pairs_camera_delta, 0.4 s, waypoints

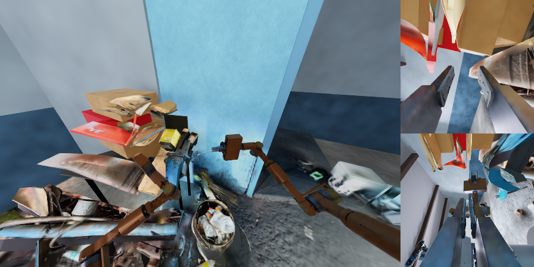R 78 90 637, -99 7 -15, -1 87 49, 3. L -348 148 634, -76 -31 57, 15 77 62, 28. Base. Camera 739, 0 -87 -49

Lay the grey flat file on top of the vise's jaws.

R: position x=+0 y=+0 z=+0 grip=-3 | L: position x=+25 y=-74 z=-17 rotation rx=-11.9 ry=-10.2 rz=-0.1 grip=-1
